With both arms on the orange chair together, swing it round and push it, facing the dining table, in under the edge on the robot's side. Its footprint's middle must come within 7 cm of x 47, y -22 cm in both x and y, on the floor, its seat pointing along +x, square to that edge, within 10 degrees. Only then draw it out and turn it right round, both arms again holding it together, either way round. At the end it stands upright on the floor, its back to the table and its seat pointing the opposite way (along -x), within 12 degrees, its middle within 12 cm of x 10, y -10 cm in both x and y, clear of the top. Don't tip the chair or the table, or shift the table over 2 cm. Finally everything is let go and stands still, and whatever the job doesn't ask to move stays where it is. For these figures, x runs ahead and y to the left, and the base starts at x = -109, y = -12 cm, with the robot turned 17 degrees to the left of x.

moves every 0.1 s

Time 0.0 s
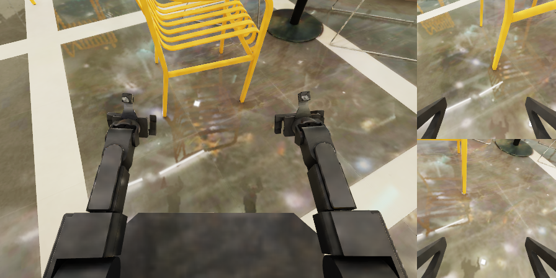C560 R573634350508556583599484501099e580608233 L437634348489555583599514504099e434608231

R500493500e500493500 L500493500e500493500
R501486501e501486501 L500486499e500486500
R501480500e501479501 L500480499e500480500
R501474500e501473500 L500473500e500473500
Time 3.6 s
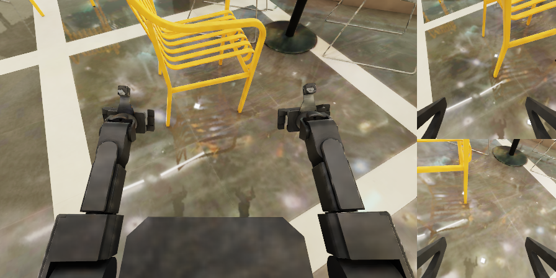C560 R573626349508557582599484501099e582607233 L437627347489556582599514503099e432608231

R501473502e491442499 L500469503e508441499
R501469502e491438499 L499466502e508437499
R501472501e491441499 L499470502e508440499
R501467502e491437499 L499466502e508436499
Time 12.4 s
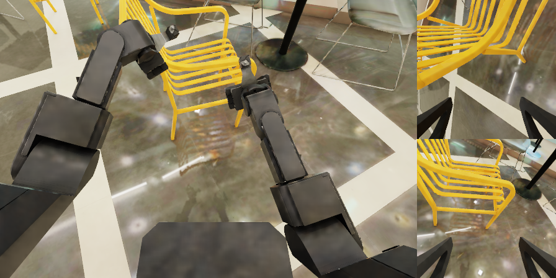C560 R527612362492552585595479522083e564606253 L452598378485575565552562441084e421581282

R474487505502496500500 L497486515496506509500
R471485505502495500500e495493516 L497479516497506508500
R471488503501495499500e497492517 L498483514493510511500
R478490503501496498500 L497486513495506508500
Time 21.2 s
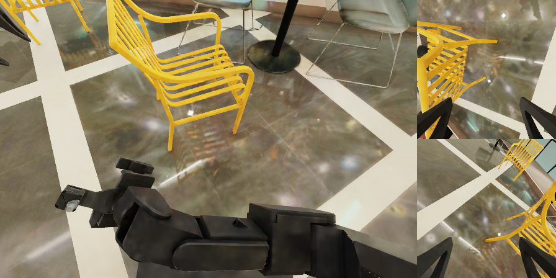C560 R447597281431542559543457580083e553604260 L377577356537591520425541449084e382508275

B518511492
B518511492
B518511493
B518512493
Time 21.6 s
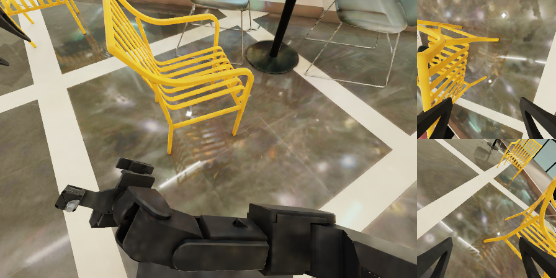C560 R447597281431542559543457580083e553604260 L377577356537591520425541449084e382508275

B518512492
B518512492
B518512492
B518511492
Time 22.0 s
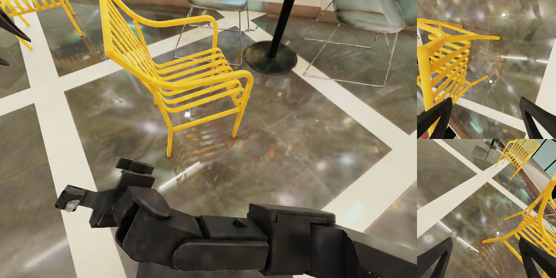C560 R447597281431542559543457580083e553604260 L377577356537591520425541449084e382508275

B517511492
B517511492
B517511492
B518512492
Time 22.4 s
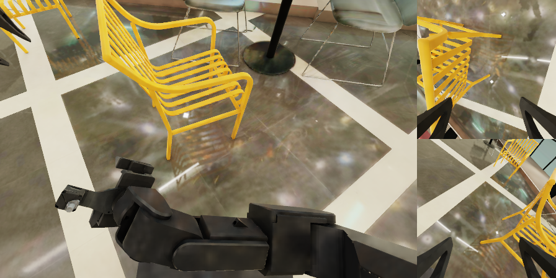C560 R447597281431542559543457580083e553604260 L377577356537591520425541449084e382508275

B518512492
B518512492
B518512492
B518512492
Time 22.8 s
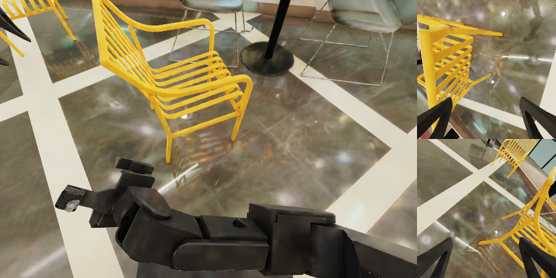C560 R447597281431542559543457580083e553604260 L377577356537591520425541449084e382508275

B518511492
B518511492
B518511492
B517512492
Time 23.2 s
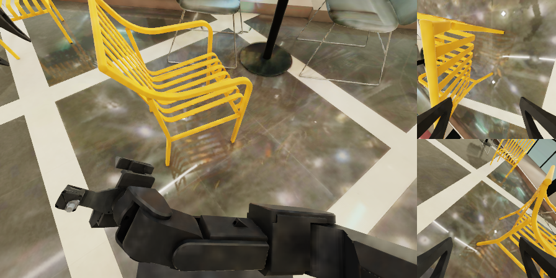C560 R447597281431542559543457580083e553604260 L377577356537591520425541449084e382508275

B517512492
B517512492
B518512492
B518512492
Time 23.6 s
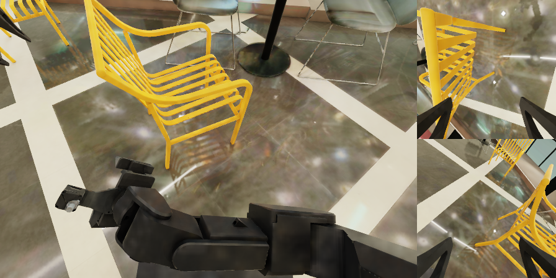C560 R447597281431542559543457580083e553604260 L377577356537591520425541449084e382508275

B518511492
B518511492
B518511492
B517512492
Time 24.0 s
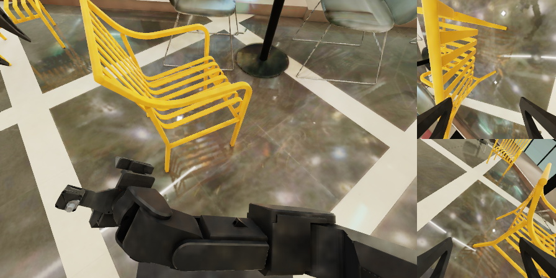C560 R447597281431542559543457580083e553604260 L377577356537591520425541449084e382508275

B517512492
B517512492
B518512492
B518512492
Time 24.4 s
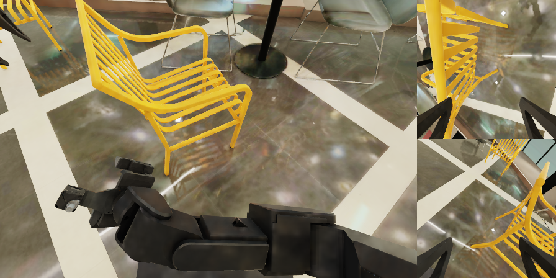C560 R447597281431542559543457580083e553604260 L377577356537591520425541449084e382508275

B518512492
B518512492
B518511492
B517511492
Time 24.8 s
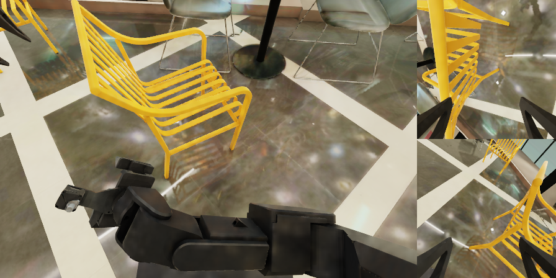C560 R447597281431542559543457580083e553604260 L377577356537591520425541449084e382508275

B517511492
B517512492
B517512492
B518512492
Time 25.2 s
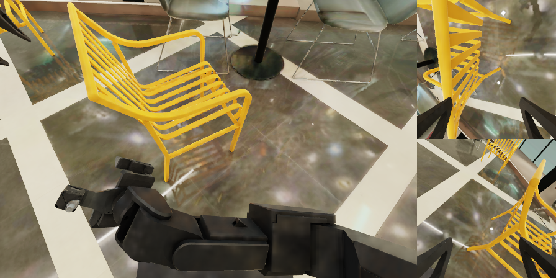C560 R447597281431542559543457580083e553604260 L377577356537591520425541449084e382508275

B518512493
B518512492
B518512492
B518512492
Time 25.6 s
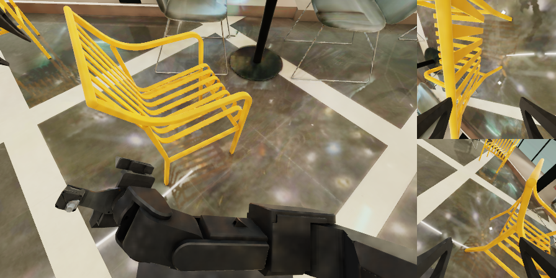C560 R447597281431542559543457580083e553604260 L377577356537591520425541449084e382508275

B518511492
B517511492
B517511492
B517512492
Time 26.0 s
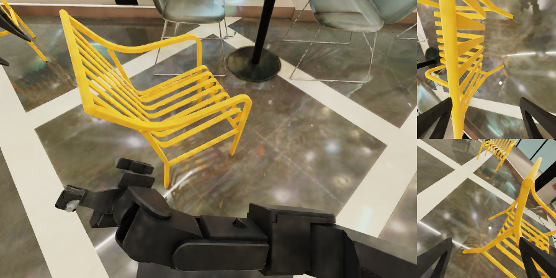C560 R447597281431542559543457580083e553604260 L377577356537591520425541449084e382508275

B517512492
B518512492
B518512492
B518512492
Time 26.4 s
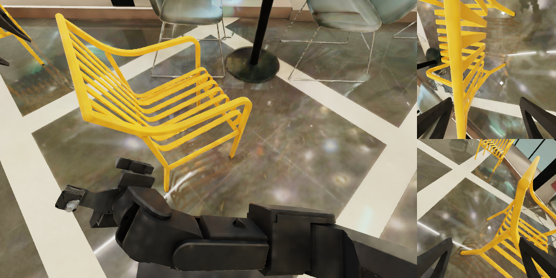C560 R447597281431542559543457580083e553604260 L377577356537591520425541449084e382508275

B518512492
B517512492
B517512492
B517511492
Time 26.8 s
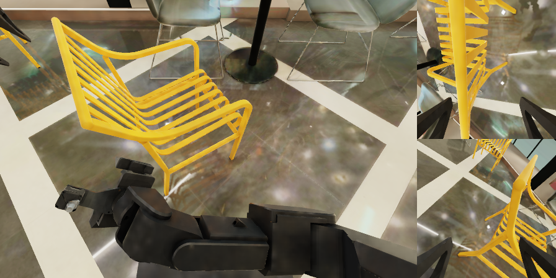C560 R447597281431542559543457580083e553604260 L377577356537591520425541449084e382508275

B517511492
B518511492
B518512492
B518512492
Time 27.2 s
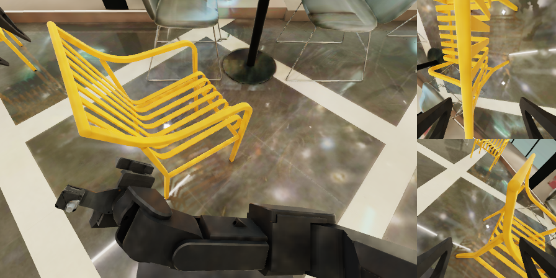C560 R447597281431542559543457580083e553604260 L377577356537591520425541449084e382508275

B518512492
B517512492
B517512492
B517512492
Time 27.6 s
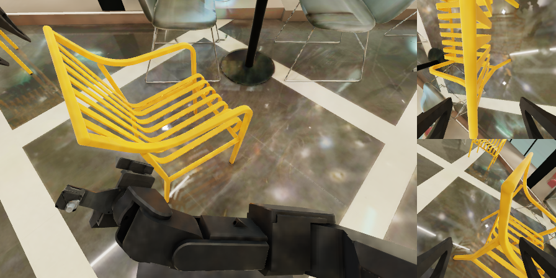C560 R447597281431542559543457580083e553604260 L377577356537591520425541449084e382508275

B517512492
B518512492
B518512492
B518512492
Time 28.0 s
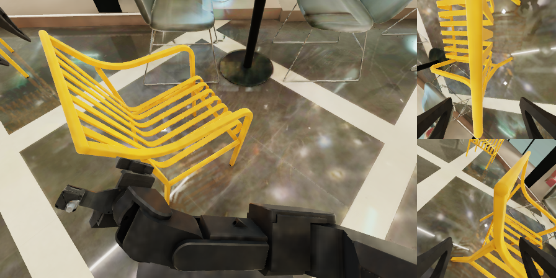C560 R447597281431542559543457580083e553604260 L377577356537591520425541449084e382508275

B518512492
B517512492
B513509495
B509506497
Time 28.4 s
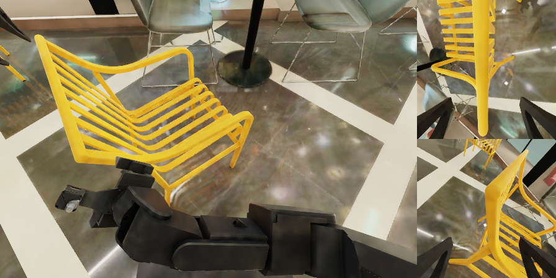C560 R447597281431542559543457580083e553604260 L377577356537591520425541449084e382508275

B505504499
hold
hold
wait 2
R494503507 L504507503
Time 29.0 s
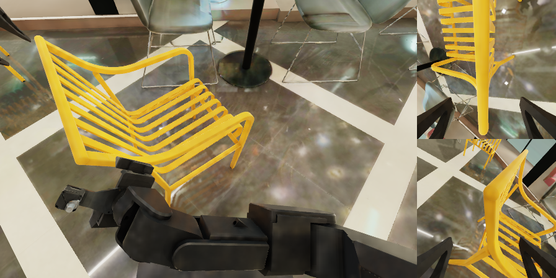C560 R447597281431542559543457580083e553604260 L377577356537591520425541449084e382508275

R488506514 L508515507
R483513522500501498500 L514526510
R481510527 L516527513
R487507520 L512516510
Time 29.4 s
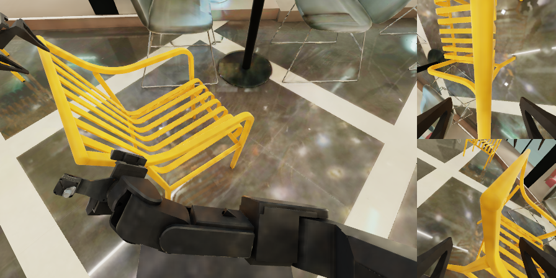C560 R441601287431541560542457579083e549602263 L382587359537591518424541449084e385512280

R490508515 L506513507
R489508512 L503511506
R487507513 L503515504
R489505512 L506512504
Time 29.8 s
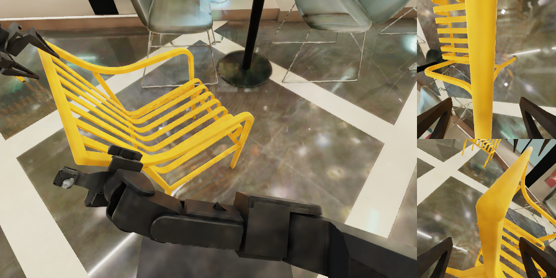C560 R437604291431542560542456579083e546602264 L384592360536591519424541449084e387515282

R492504510 L505508505
R494503508 L503506505
R494502507 L502506504
R493501507 L502506504
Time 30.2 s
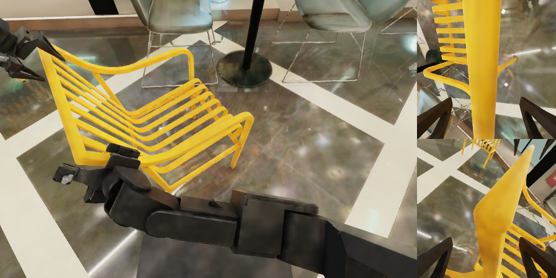C560 R435606293432542560542456579083e544601265 L385596361536591519424541449084e388517284

R493501507e493493509 L503506504
R494501507e493493510 L503505504
R496500505501500499460 L502502503500499500460
R497500501500500499460 L501500502500499500460
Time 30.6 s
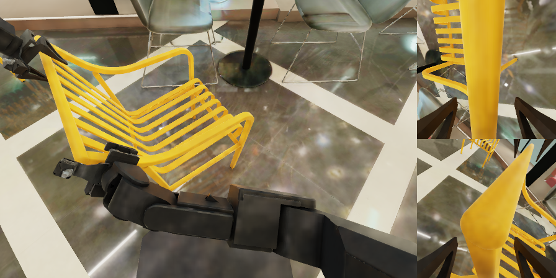C560 R434606296432542560543456579071e543600267 L386598361536591518424541449072e389518285

R497499499500500500460 L500498502500499500460
R497499499500500500460 L500498502500500500460
R497499499500500500466 L501498503501500500466
R496501497499499499473 L499499502500499500480
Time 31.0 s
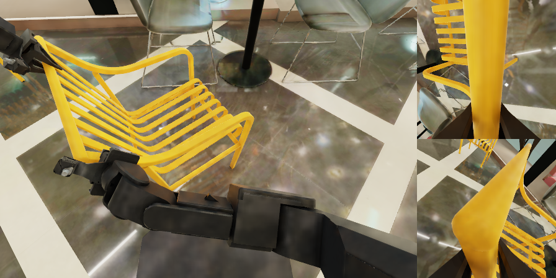C560 R434606297433542561544456578028e543599267 L387597362537591519424541449021e389518285

R497500497499499499473 L499499501500499500480
R496500497499499500473 L499499501500499500480
R496500497
R497500497
R497500497
R497500497
R497500498
R497500498
R497500498
R498500497
R501500496500498500490 L501499498
R505498494 L502498493500498500490
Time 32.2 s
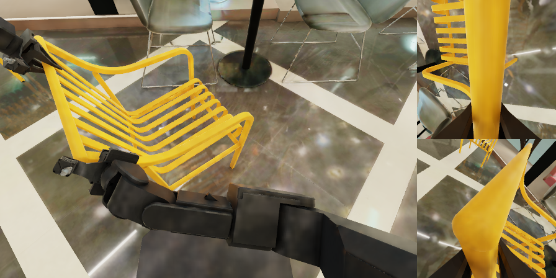C560 R434606297433542561543456578028e543599268 L386597362536591519425540448022e388518284

R514497491500495500490 L504496486500496500490
R521496488500493500490 L507495479500496499490
R530495486500491501490 L510493471500495498490
R534494485500491501490 L512494467500494498490
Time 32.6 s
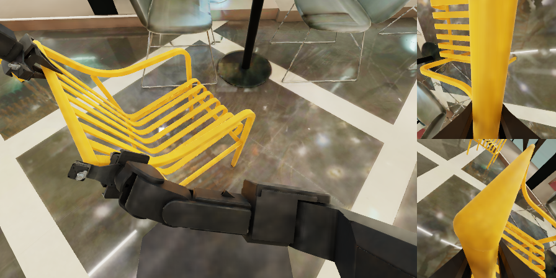C560 R441606294428543554535455582028e552599270 L389598355533592523430540441023e383516277

R537494487500491501490 L513494466500493498490
R537493489500491502490 L512493467500493499490
R538493492500491502490 L512492467500493499490
R538492493500491501490 L511491466500493499490
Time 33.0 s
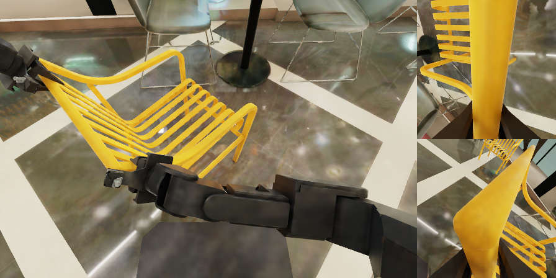C560 R454606290421543544524456587028e569596272 L395598344530592526438540432023e376513266

R539491495500491501490 L512490466501493499490
R539490496500492501490 L512489467501492499490
R539490498501492501490 L513490469501492499490
R538491500501492501490 L514491472502491499490
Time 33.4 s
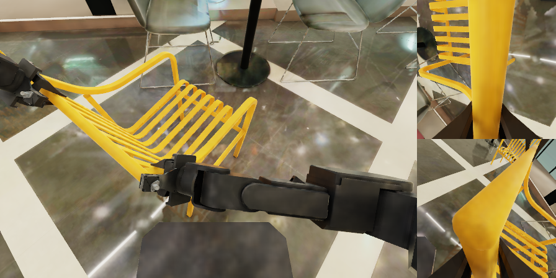C560 R467606287415543531511457590028e586589274 L401598333527592528447539424023e372513257

R539491503501491501490 L515491475503491499490
R539491504501491501490 L515492476503491499490
R538490505501492501490e541473498 L515492476502491499490
R537490506501492500490e538473496 L516492476502491500490
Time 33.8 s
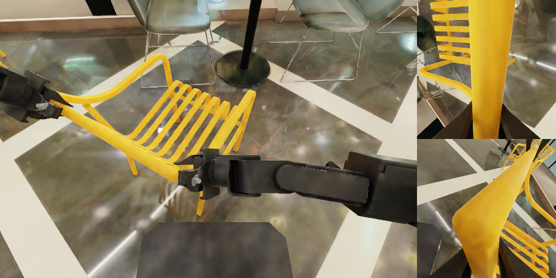C560 R481606287412544518497457590028e601580276 L409598324523592532458539418023e369514252

R524489505501496501490 L507492484502495500490
R521489506502497501490 L506490485503495499490
R521489507502496502490 L505491486503493500490
R524489509502495501490 L508492485502494499490
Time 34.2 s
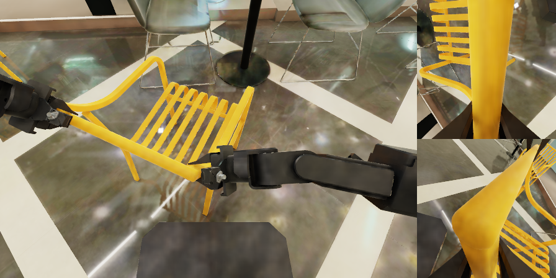C560 R488606287411544511491458590029e608574275 L414597318521592533464539415022e369514249

R515490509 L503492493503496500490
R512490509502499501490 L501491494503496500490
R512490509502499502490 L501491493503495500490
R513489509502499502490 L502491493503496499490
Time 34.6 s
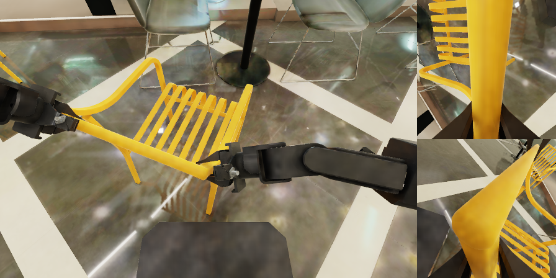C560 R493606288410544506486458589029e612570275 L417598315518592534468538413022e368514248

R511490509502499501490 L501491495503497499490
R509490509 L500492496503497499490
R509489509502499501490 L499492495503496500490
R510489509 L500492495502496500490
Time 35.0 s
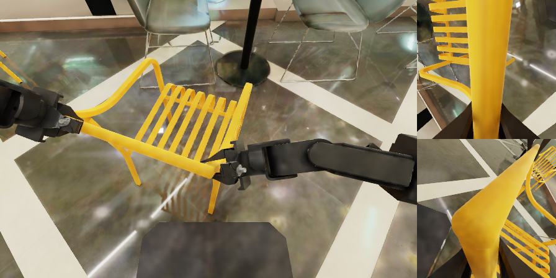C560 R496606289410544503483458589029e614568275 L419598313517592535470539413022e368514248

R509490509502500502490 L500493497503497499490
R506490508 L498493499503498499490
R505490508 L496493499503498500490
R503490508 L495493500502498500490
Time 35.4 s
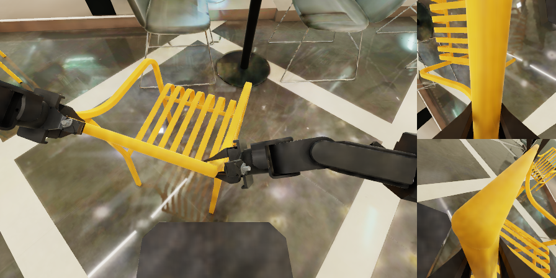C560 R497606289410544503482458589029e615567275 L420597313518592535471539413022e368515248

R503489507 L495493500502498500490
R500500500500500500490 L500500500500500500490
hold
hold
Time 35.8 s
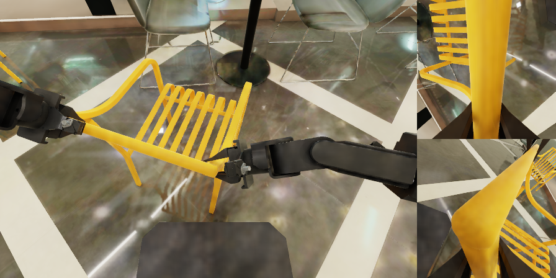C560 R497606289410544503482458589029e615567276 L420597313517592535471539413022e368515248

hold
hold
L498499500
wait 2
B502496503
B504491506
B506487508
B508483510
B509482510
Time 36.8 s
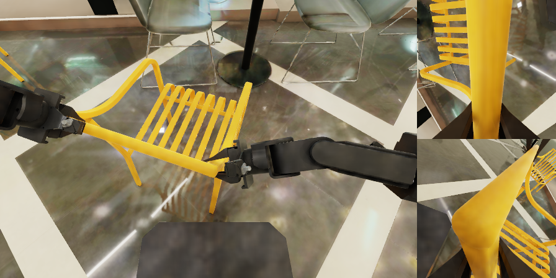C560 R497606289410543503482458589029e615567275 L420597313518592535471539413022e368515248

B509482510
B509482510
B509482510
B510482509
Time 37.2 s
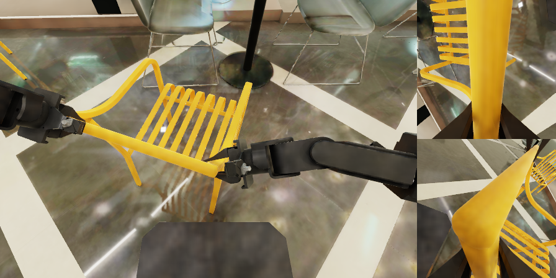C560 R497606289410543503482458589029e615567275 L420598313518592535471539413022e368515248

B510481509
B510481509
B510481510
B510481510
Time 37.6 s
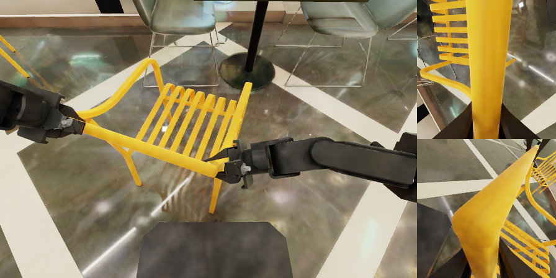C560 R497606289410543503482458589029e615567275 L420598313518592535471539413022e368515248

B510482509
B510482509
B509482509
B509482510
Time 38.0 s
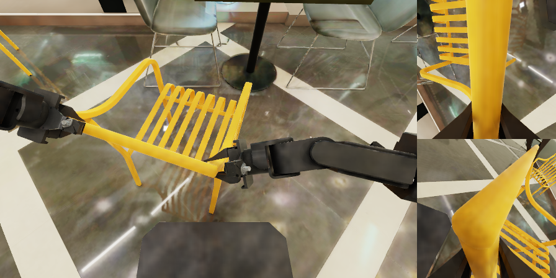C560 R497606289410543503482458589029e615567275 L420598313518592535471539413022e368515248

B509481509
B510481510
B510481510
B510481510
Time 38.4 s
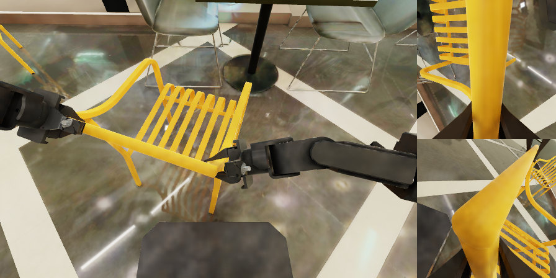C560 R497606289410543503482458589029e615567275 L420598313518592535471539413022e368515248

B510482509
B510482509
B510482509
B510482509
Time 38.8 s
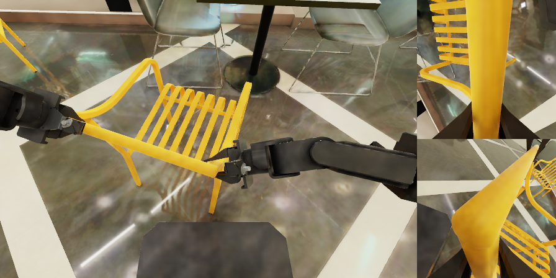C560 R497606289410543502482458589029e615567275 L420598313517592535471539413022e368515248

B509481509
B509481510
B509481510
B510481509
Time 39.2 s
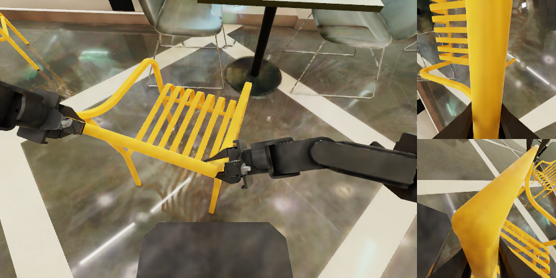C560 R497606289410543502482458589029e615567275 L420598313517592535471539413022e368515248

B510482509
B510482509
B510482509
B510482509
